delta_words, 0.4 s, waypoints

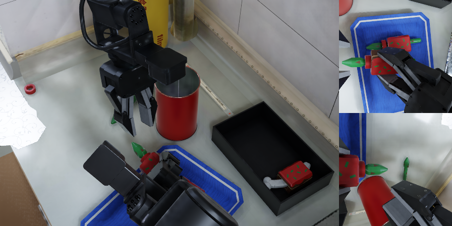R -21 727 491, -5 59 81, 65 -59 47, 42. L -56 670 554, 11 96 -27, -74 -10 -66, 32. Camera 829, 0 76 65, 100 0 0

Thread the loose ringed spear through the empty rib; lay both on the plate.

R right 9 down 11 near 21 tipnear 14 ccw 4 tipleft 9 close 42 L left 1 down 1 away 1 tipaway 0 open 1
